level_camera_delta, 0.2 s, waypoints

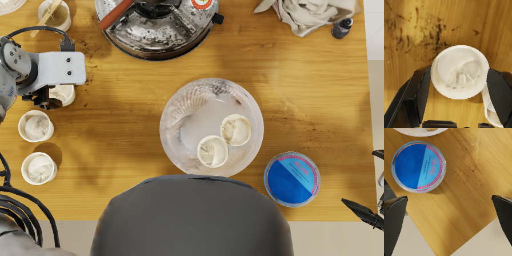R 259 647 32, -54 74 39, 59 0 81, 82. L -236 728 193, 19 98 1, 10 -1 -100, 53. Camera 774, 0 99 17, 100 0 0

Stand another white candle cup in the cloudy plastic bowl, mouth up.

R500500500500500500501 L510464500501501499494
